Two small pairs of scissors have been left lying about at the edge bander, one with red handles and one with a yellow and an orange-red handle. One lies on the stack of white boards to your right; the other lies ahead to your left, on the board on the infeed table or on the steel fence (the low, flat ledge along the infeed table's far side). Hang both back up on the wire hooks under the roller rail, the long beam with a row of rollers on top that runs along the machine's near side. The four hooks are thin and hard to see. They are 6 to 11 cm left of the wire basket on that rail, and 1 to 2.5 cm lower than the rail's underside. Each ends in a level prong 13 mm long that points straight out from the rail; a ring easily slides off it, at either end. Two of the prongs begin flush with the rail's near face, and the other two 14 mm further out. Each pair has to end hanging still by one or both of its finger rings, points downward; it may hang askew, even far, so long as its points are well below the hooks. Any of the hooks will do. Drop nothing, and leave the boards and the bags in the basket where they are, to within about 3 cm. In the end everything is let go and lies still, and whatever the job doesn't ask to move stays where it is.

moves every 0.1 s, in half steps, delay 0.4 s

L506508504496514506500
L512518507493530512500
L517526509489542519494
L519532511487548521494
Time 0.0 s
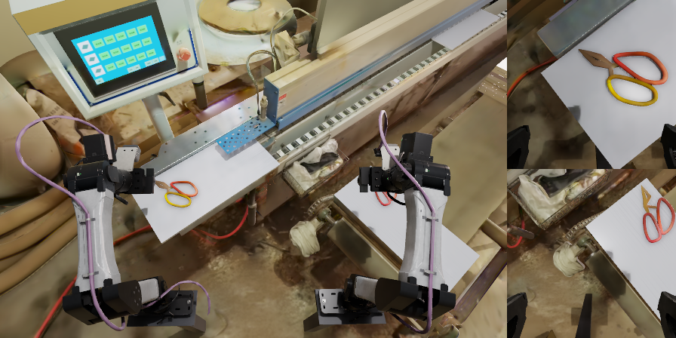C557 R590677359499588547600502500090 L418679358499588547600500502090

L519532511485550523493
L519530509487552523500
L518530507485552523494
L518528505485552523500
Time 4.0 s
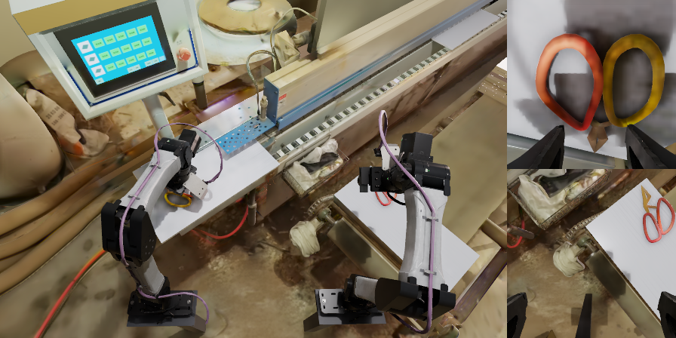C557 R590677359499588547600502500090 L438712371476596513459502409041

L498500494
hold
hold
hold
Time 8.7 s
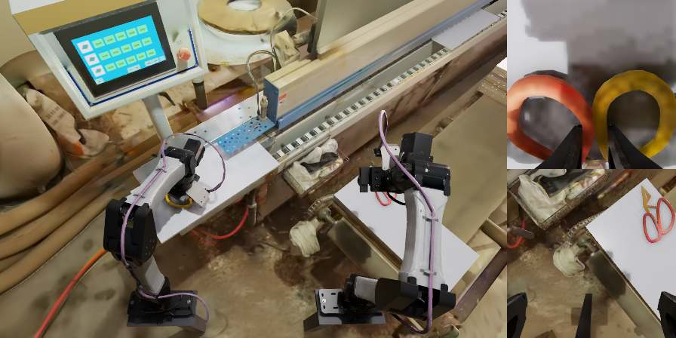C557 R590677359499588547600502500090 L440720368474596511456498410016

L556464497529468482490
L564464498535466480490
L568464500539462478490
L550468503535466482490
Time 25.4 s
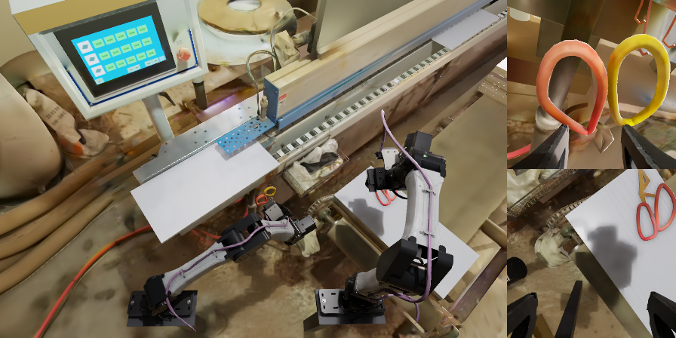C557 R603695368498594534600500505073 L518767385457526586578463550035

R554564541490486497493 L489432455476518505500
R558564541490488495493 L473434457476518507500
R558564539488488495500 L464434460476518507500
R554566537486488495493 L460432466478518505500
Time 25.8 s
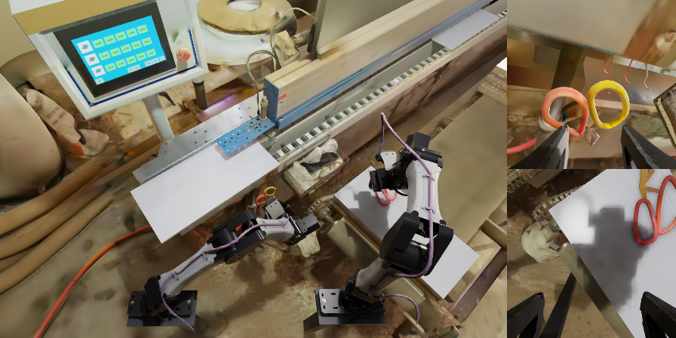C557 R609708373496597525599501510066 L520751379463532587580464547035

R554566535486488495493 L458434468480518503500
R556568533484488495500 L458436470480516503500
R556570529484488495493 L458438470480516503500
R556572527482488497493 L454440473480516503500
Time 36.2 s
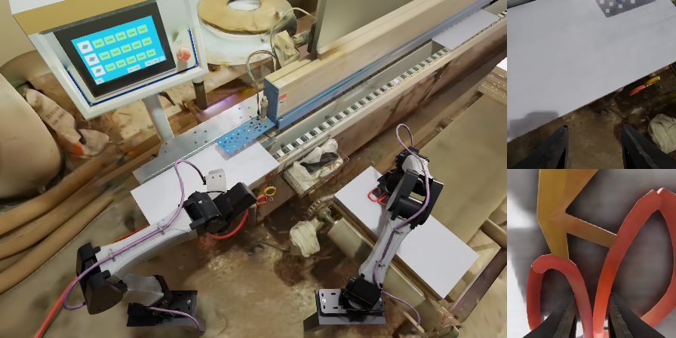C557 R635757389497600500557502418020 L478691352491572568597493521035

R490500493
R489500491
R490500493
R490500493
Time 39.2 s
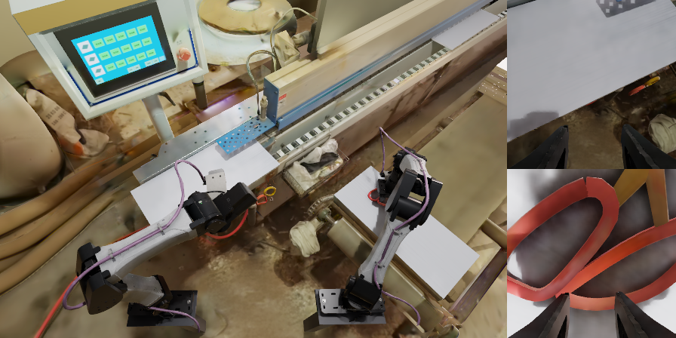C557 R634755382504599489599494486030 L478691352491572568597493521035

R503436520505438488500
R501436518503438488500
R499436516503436488500
R499436514501436488500
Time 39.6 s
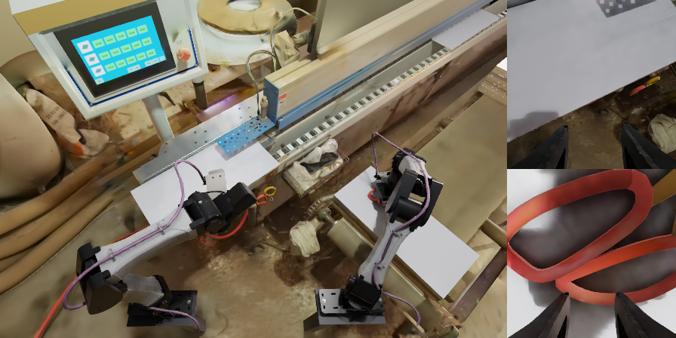C557 R634754381508599489599493515030 L478691352491572568597493521035

R499436514501436488500
R501436516501438488500
R501436514501438488500
R499436514501438488500
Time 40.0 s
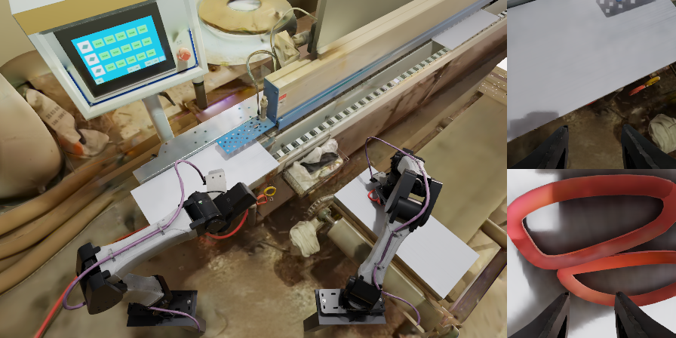C557 R634754380512599488591494542030 L478691352491572568597493521035

R499436514501438488500
R499436514501438490500
R501438516501438490500
R501438514501436490500
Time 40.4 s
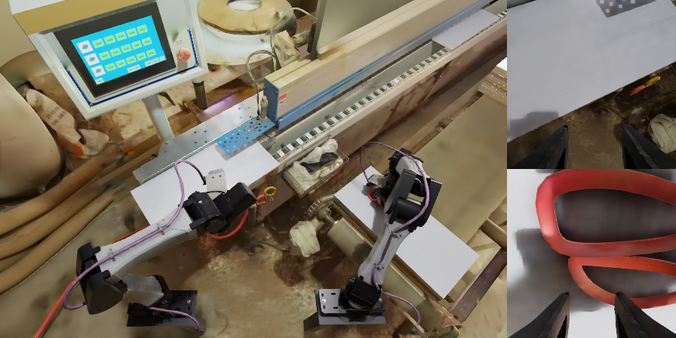C557 R633753379516598487576497565030 L478691352491572568597493521035

R501440514499436488500
R499438514499436488500
R499438516501438488500
R499438516501438488500
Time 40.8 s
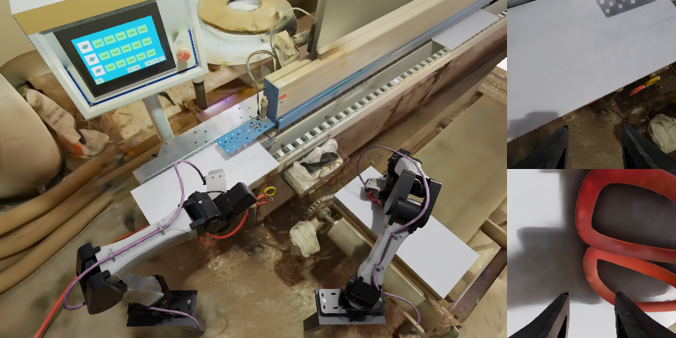C557 R633753377519597487555500584030 L478691352491572568597493521035

R501440518503454490500
R501440520507468490500
R499442522510482491500
R499444520510488491500
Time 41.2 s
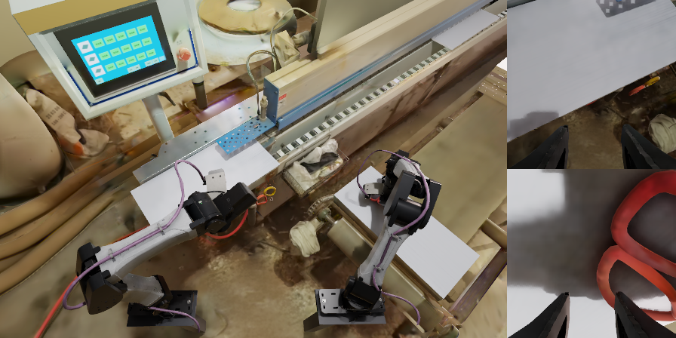C557 R633753376523597488529505596030 L478691352491572568597493521035

R497442518512492491500
R497442518512494491500
R497446516512496491500
R499462510508498496500
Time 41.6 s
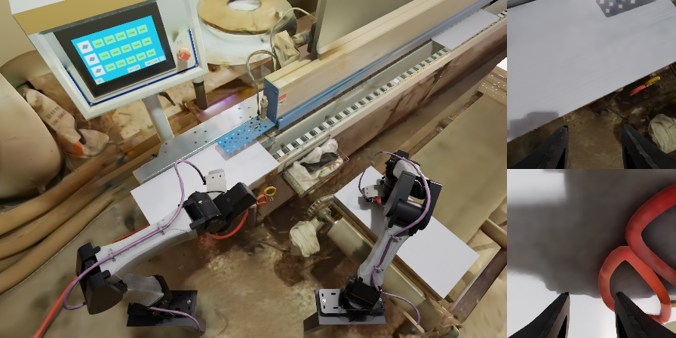C557 R633752376525596490516507599030 L478691352491572568597493521035

R500482502
hold
R500504496
R500504496
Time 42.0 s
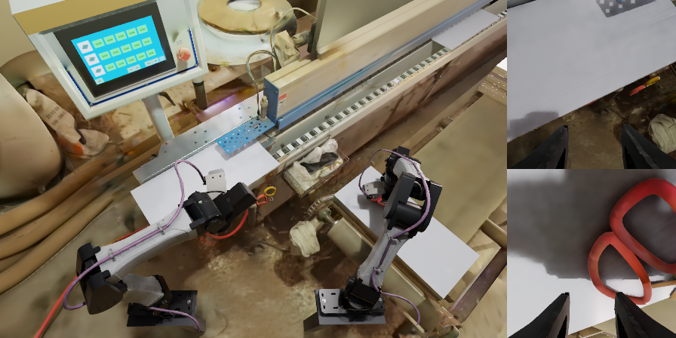C557 R633746378528596495513502599030 L478691352491572568597493521035

R500504498
hold
hold
hold
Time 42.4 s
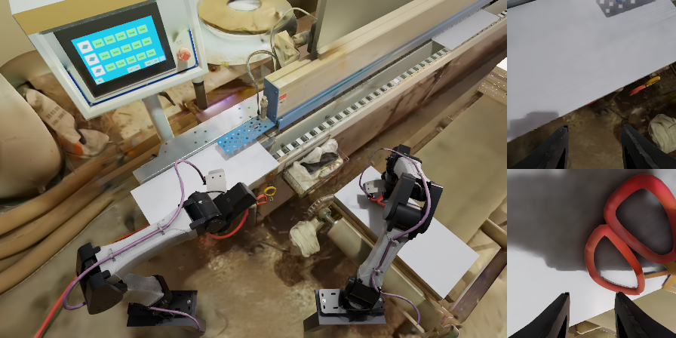C557 R633745379529596496512501599030 L478691352491572568597493521035

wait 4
R506518500500496500500
R512536497500492500500
R510536497500492500500
R508548494498492500500
R508550494
R508552496
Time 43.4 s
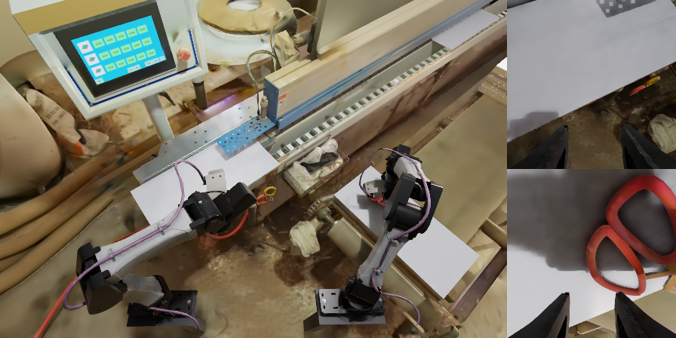C557 R633745379529596496512501599030 L478691352491572568597493521035

R506542494
R506536496
R504534494
R502536494
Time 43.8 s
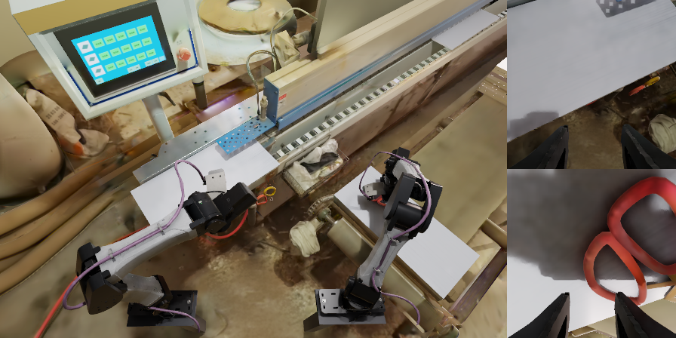C557 R634749379529596497508501600030 L478691352491572568597493521035

R502540492
R501540490
R502538492
R501530490
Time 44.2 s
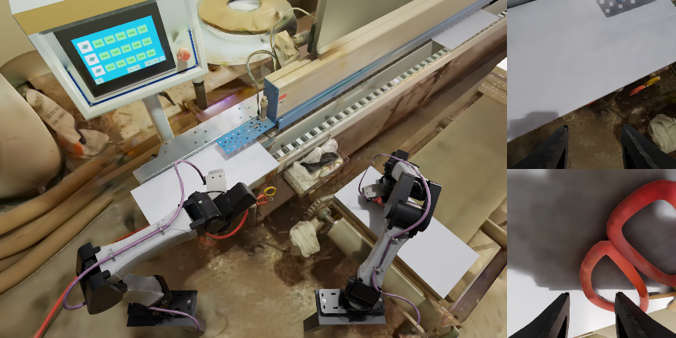C557 R634752379530595498508500600030 L478691352491572568597493521035

R501526490
R499522490
R499520490
R499520488
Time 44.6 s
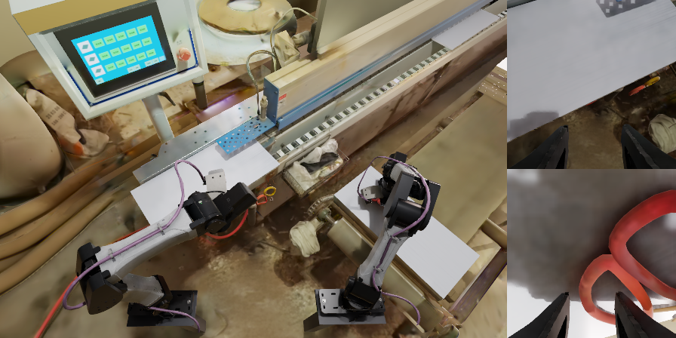C557 R634755379530596497508500600030 L478691352491572568597493521035

R499520488
R499518490
R500512494
R500508498
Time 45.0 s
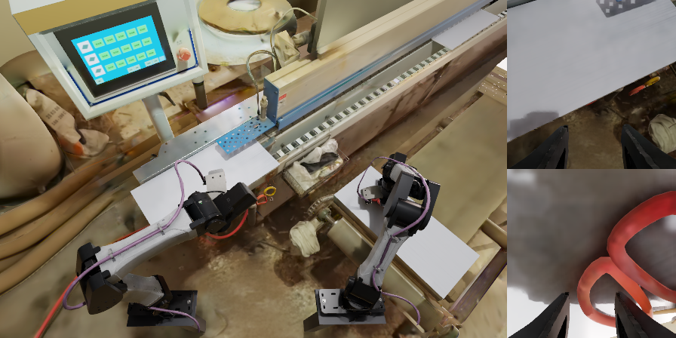C557 R635755379530595498508500600030 L478691352491572568597493521035

R500506498
R500506498500500500470
R500508498500500502470
R498506492498500502488
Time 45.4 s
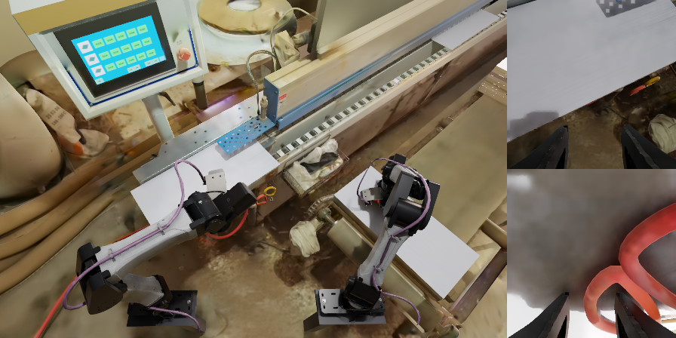C557 R634757378529596497508501600030 L478691352491572568597493521035

R496506492496500502494
R496506492496500502494
R496506492496500502494
R494506492
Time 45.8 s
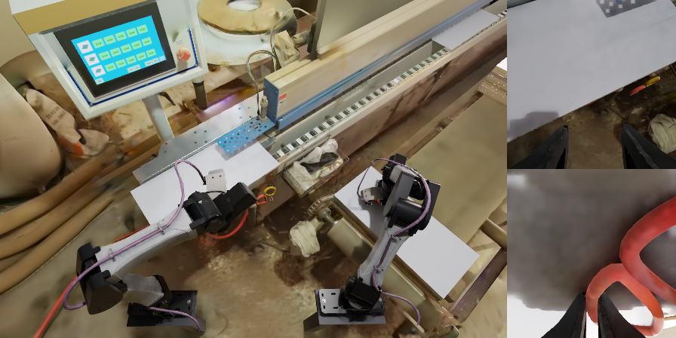C557 R635757379530595498508499600007 L478691352491572568597493521035

R496506492
R494506492
R496506492
R496506492
R496506492
R496506492
R496506492
R483464491496500506494
R473420488498502508494
R447410483499504514494
R425400484505506520494
R416396497513510519494
R408402507519512519494
R409408511521514519494
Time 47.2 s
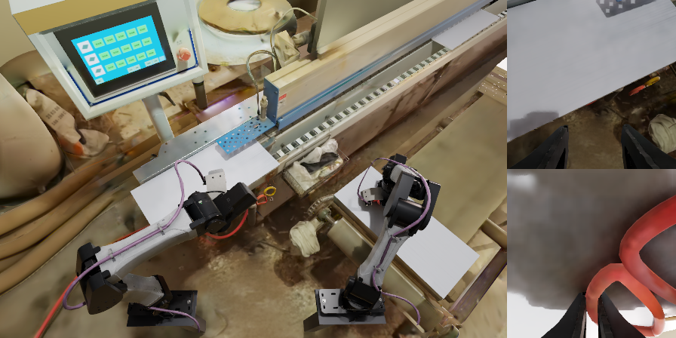C557 R634756376528596495508503600007 L478691352491572568597493521035

R408416509521516521494
R437426512521514513494
R435426512521514513494
R429424514523514515494
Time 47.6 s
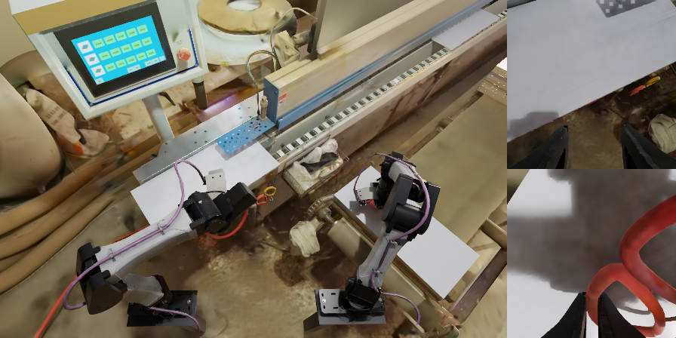C557 R621749372515598491510508599007 L478691352491572568597493521035

R415420513523514519494
R433426516523512513494
R433428516523512515494
R427430512523514517494
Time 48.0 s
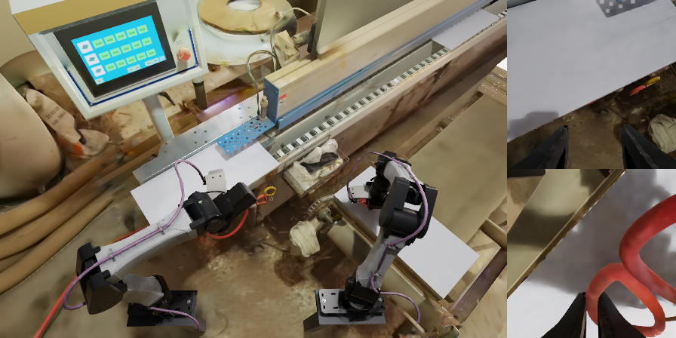C557 R610745369505599491515508599007 L478691352491572568597493521035

R412428509523514521494
R429430514523512517494
R427438512523514519494
R422448509521518523494
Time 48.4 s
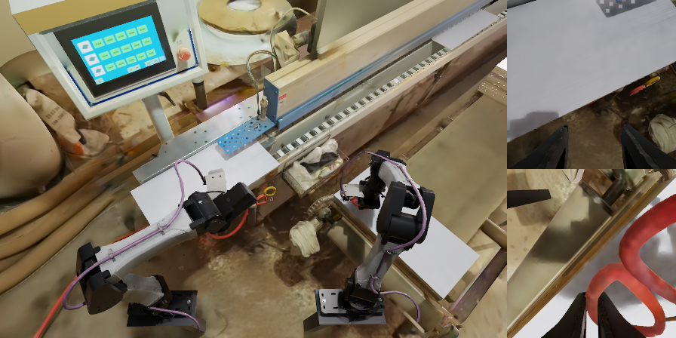C557 R600741368496600493519507598007 L478691352490572568597493521035

R406454503522518527494
R427450518525514521494
R427456522527518522494
R425464522528520526494
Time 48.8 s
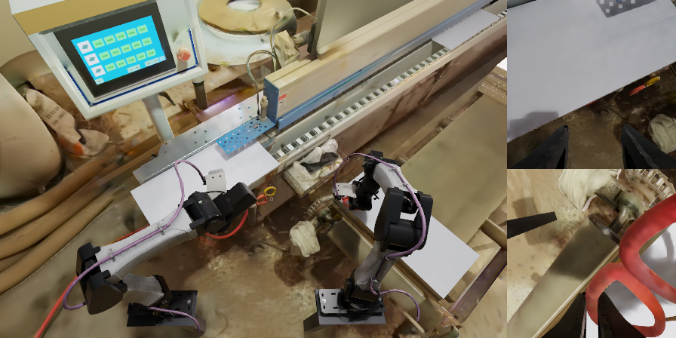C557 R589737365487599495523508597007 L478691352490572568597493521035

R411472515526522531494
R401472516526522533494
R399470522530522534494
R401468526530524534494
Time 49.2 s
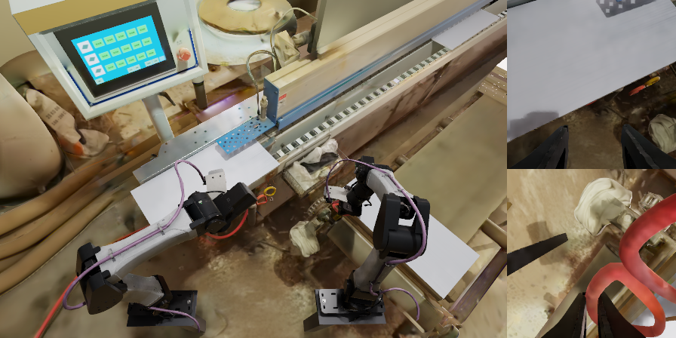C557 R579738361476597495529512595007 L478691352490572568597493521035

R399468528532524536494
R398468532530526538494
R398466532530524540494
R397470548533526544494
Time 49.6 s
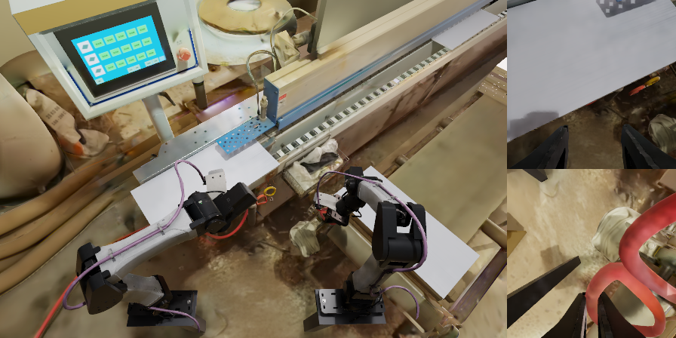C557 R566742354464593497535516592007 L478691352490572568597493521035

R395474562537526550494
R412466569537522544494
R421468595541520546494
R425474615543520550494
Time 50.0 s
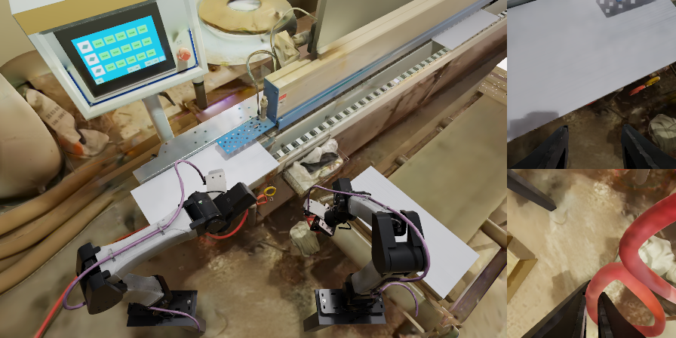C557 R553746349452588502542521588007 L478691352490572568597493521035

R436476606541516544494
R434474606543514546494
R431466620549514549494
R435460614549510545494
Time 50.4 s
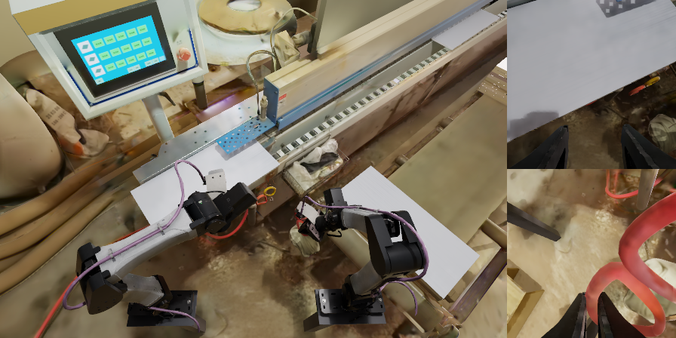C557 R544751351441580512549524584007 L478691352490572568597493521035

R436458612549510545494
R434448612551510545494
R436446612551508545494
R446434597548504537494
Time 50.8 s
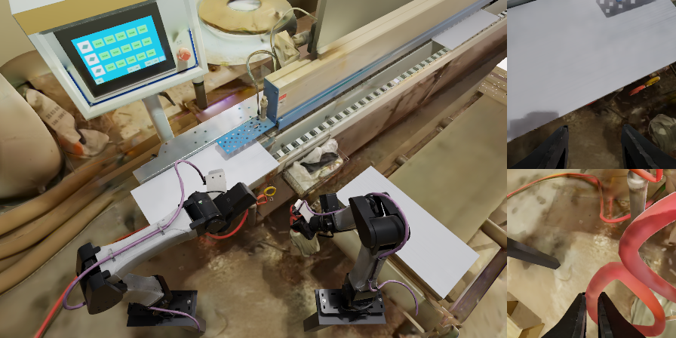C557 R538760358432570521554529579007 L478691352490572568597493521035

R450422597550504535494
R451418593550502533494
R453428583546502531494
R456434573540500528494
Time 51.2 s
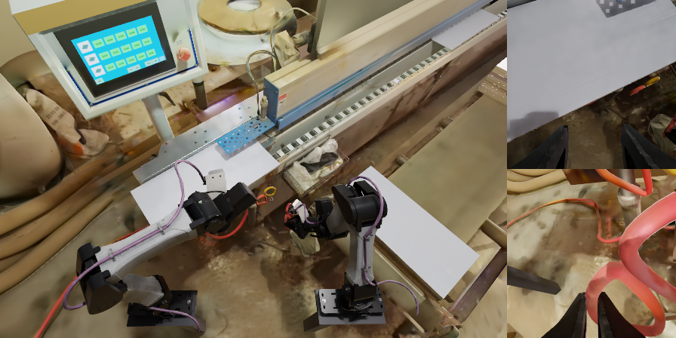C557 R534767364426560530557533576007 L478691352490572568597493521035

R460430566540500526494
R462426566539498524494
R464428562539498524494
R463430558537498522494
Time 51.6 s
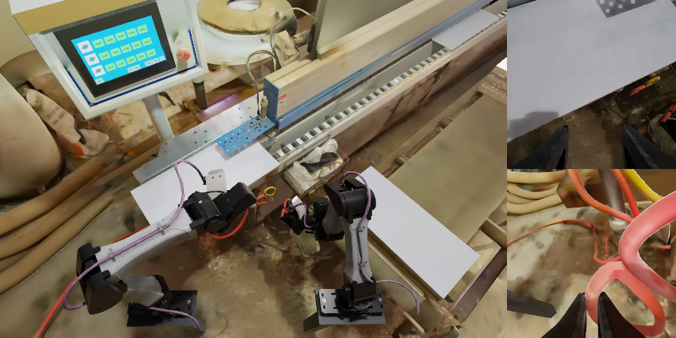C557 R531768370422551537557532575007 L478691352490572568597493521035

R465432554535498520494
R467428548535496518494
R471426546535496516494
R474426544533496514494
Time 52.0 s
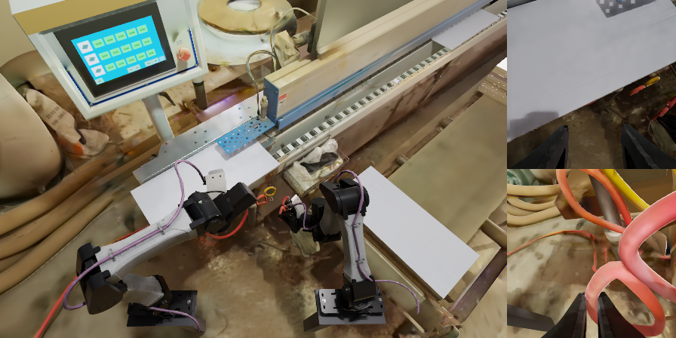C557 R529769374421545541557533575007 L478691352490572568597493521035

R474428540533496512494
R474430540531496512494
R474430540531496512494
R478434535529496510494
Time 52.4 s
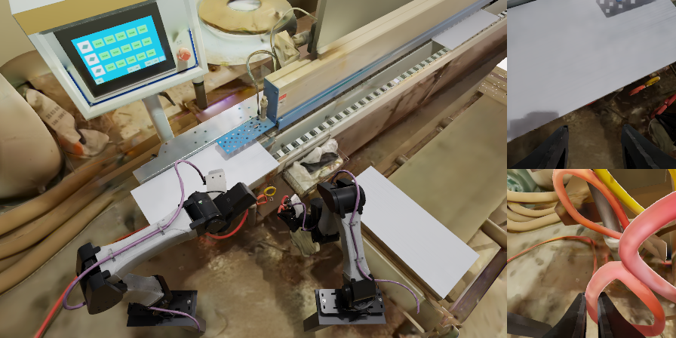C557 R528769375420542542557533575007 L478691352490572568597493521035

R486444529525496509494
R491454521520498507494
R495462518516500505494
R497474512512500503494
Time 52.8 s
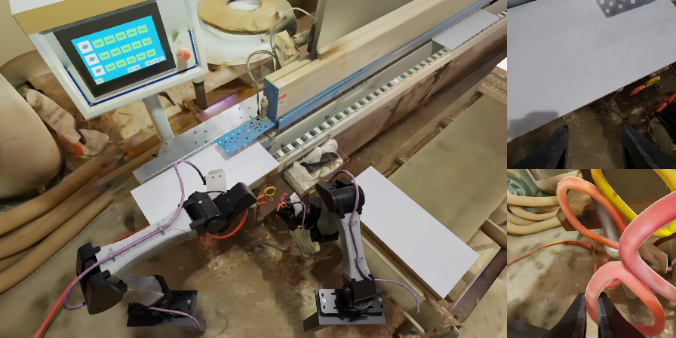C557 R526767377419539543556532577007 L478691352490572568597493521035

R498486506
hold
hold
R500504500
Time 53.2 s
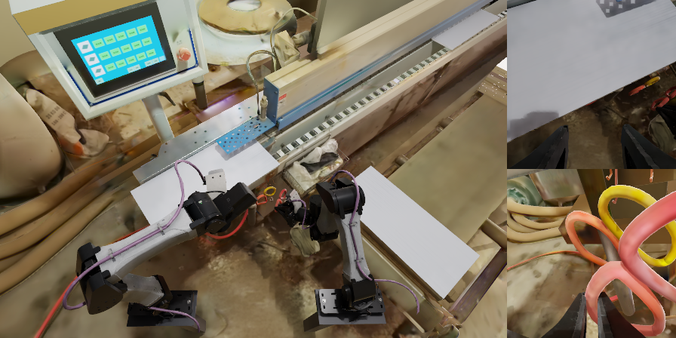C557 R525762379417533545554527580007 L478691352490572568597493521035

R500504500
R500504500
R502504500
R502504500
R502504500
R502504500
R502504498
R502504498
R502504498
R502504498
R492506508
R485506521
R478508529
R478512531496502498494
R481520525492502496494
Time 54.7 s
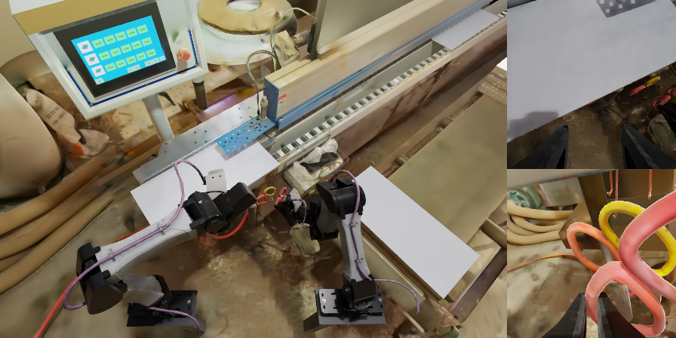C557 R524760380417531546554526580007 L478691352490572568597493521035

R485526521490504497494
R489526517492504496494
R494526508492504496494
R496530504492504496494
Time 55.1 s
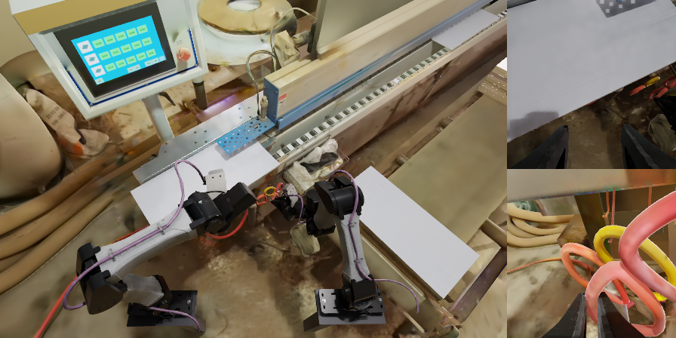C557 R521759385416529546552524582007 L478691352490572568597493521035

R496532504492504496494
R492532508494502498494
R490534509494502498494
R494536504492502496494
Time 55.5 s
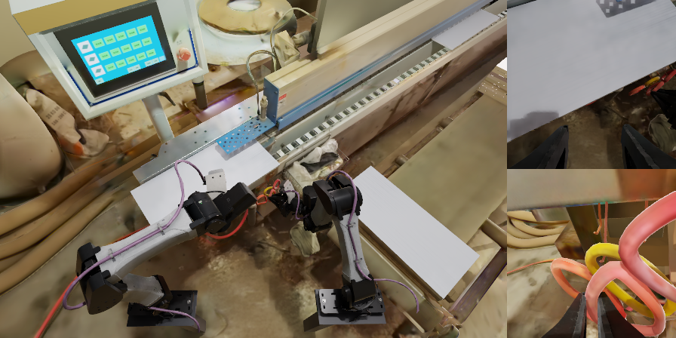C557 R519758388416530546553524581007 L478691352490572568597493521035

R498536498492504496494
R502532496492504496494
R502530496494504496494
R504530496494502496494
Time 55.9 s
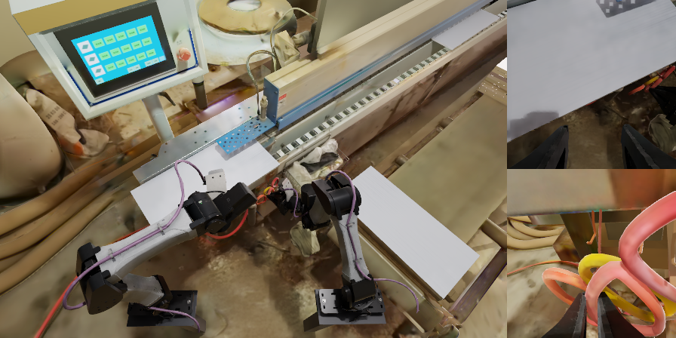C557 R517759391416529546553524582007 L478691352490572568597493521035

R502530496494502496494
R502526494494502498494
R502518496
R500508498
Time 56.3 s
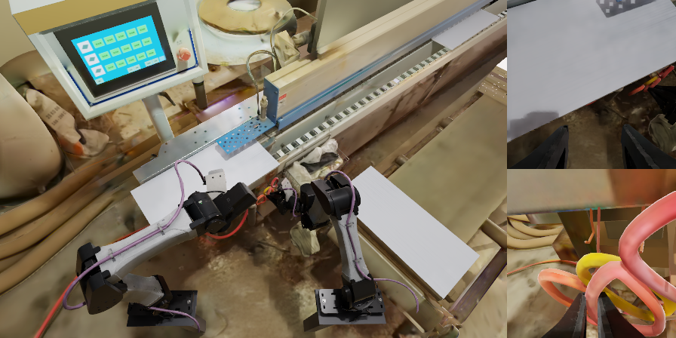C557 R517759391416530546553525581007 L478691352490572568597493521035

hold
hold
hold
hold
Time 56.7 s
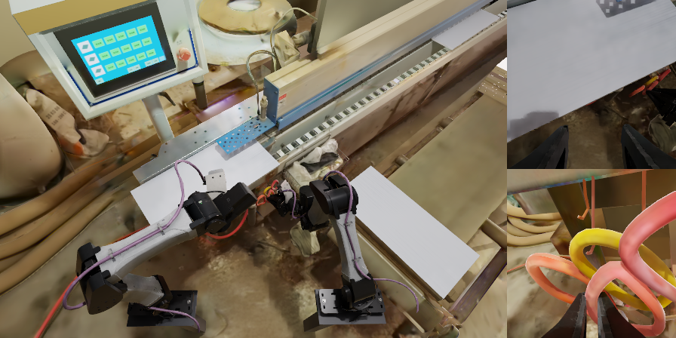C557 R517763390417532546554527580007 L478691352490572568597493521035

hold
hold
hold
R500496500
R500496502
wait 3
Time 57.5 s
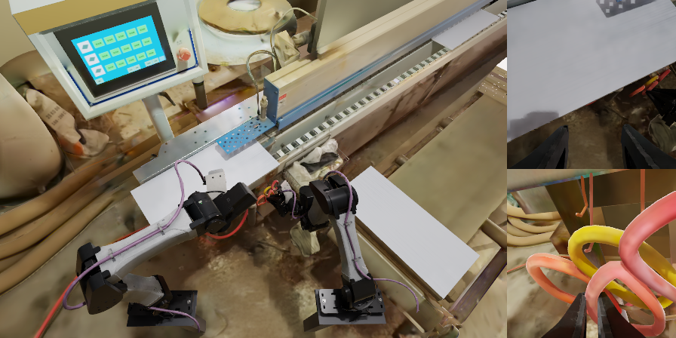C557 R517763390417532546554527580007 L478691352490572568597493521035

R498504502
R498510504
R498510502
R500508500
R500506498
R500506498
R500506498
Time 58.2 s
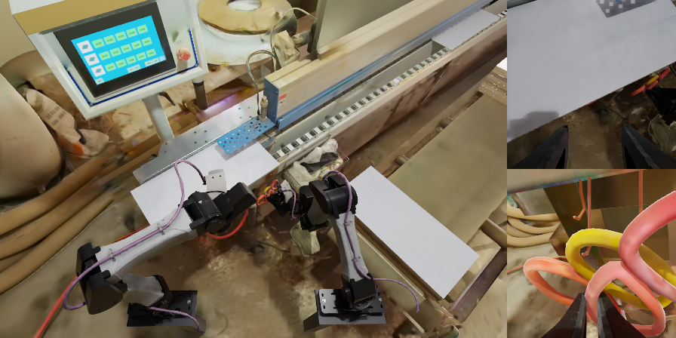C557 R517763391417532546554526580007 L478691352490572568597493521035

R500506498
R502506496
R502506496
R502506496
R502506496
R502506498
R502506496
R502506498
R502506498
R500506498
R500506498
R502506498
R502506498
R502506498
R502504498
R502504498
R502504498
R502504498
R502504498
R502504498
R502504498
R502504498498500498514
R500502498498500498508
R500502498500500500513
R500494502504500500505
R500490504
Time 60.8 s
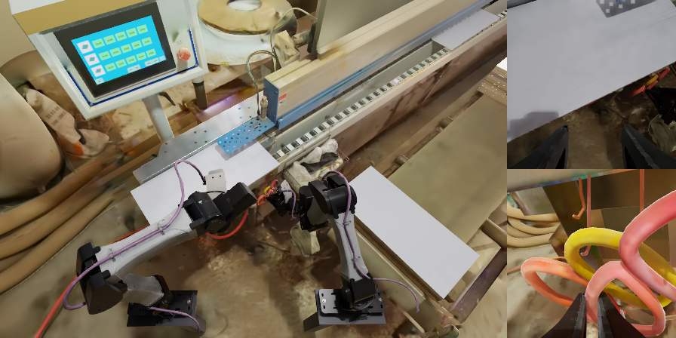C557 R517764391417531546554526580007 L478691352490572568597493521035

R498488504
R498488504
R498488506
R502488504
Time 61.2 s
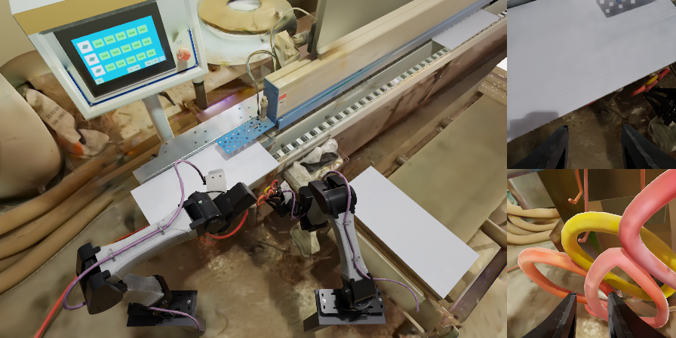C557 R517765390417533545554528579021 L478691352490572568597493521035

R506488502
R516488495
R521486489
R539480482
R551470477504498504500
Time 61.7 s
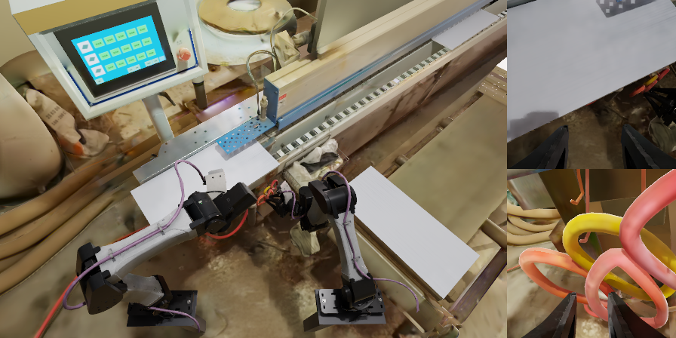C557 R517765390417533545554527580021 L478691352490572568597493521036

R550436471502506498500
R540402468500514492500
R530380466497520486500
R532386468493526482500
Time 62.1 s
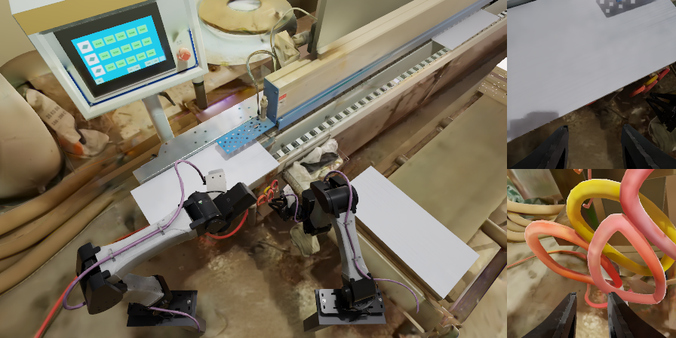C557 R521768386418536545556528578021 L478691352490572568597493521036

R536412460483530479500
R543434449471534478500
R534470462471526482500
R523502475475518487500
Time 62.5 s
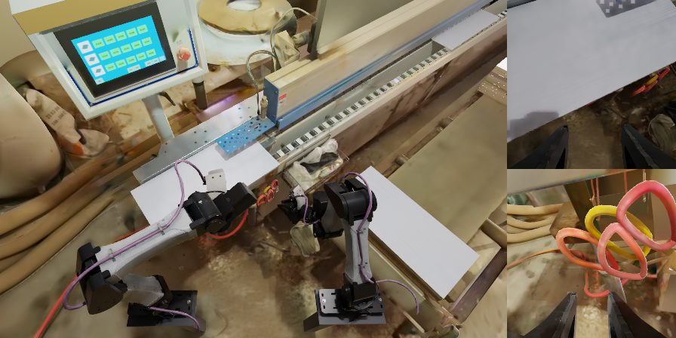C557 R529753379423539551563527573021 L478691352490572568597493521036

R515534481475510491500
R509534483480506495500
R503520488486504499500
R502514492490502501500
